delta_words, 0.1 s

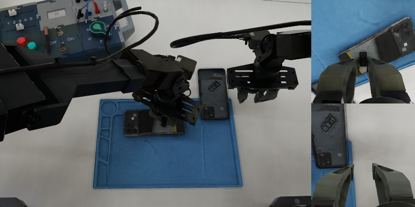R 233 650 337, 0 100 -1, 100 0 -1, 32. L 25 672 290, 0 100 0, -89 0 45, 12. Camera 715, 0 89 45, 100 0 0

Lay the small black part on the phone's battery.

R right 0 close 1 L left 3 down 21 away 10 ccw 2 tipleft 1 close 12
